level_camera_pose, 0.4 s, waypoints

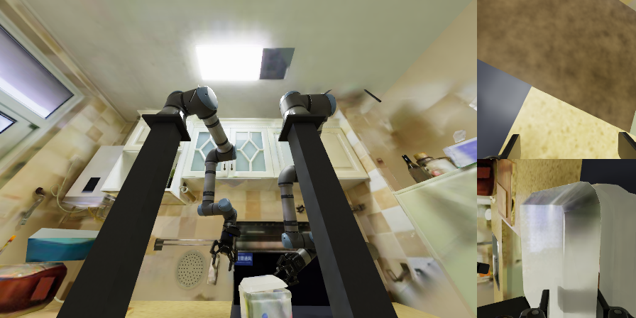R 210 127 951, -86 48 -17, 48 87 9, 42. L -81 75 843, -12 90 -41, -87 -29 -40, 88. Camera 305, 0 -55 83, 100 0 0
R552532488414548483548587509042 L480519461488590459413471460088

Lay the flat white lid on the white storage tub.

R563531491414549483548587509043
